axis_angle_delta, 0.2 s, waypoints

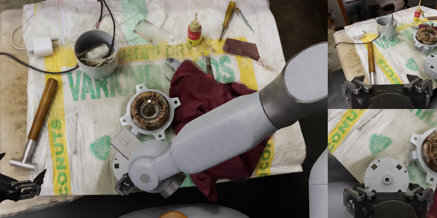R 339 70 14, 17 14 -97, 65 -76 0, 102. L 364 311 127, 62 -33 -71, -47 -88 0, 101. Camera 102 32 1175, 32 -4 -95, -12 -99 0

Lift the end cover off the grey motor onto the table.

right position: -1.0 -0.7 1.2; rotation: 0.58 0.73 -0.36 0.3
left position: 0.0 0.0 0.0; gripper: 10.2
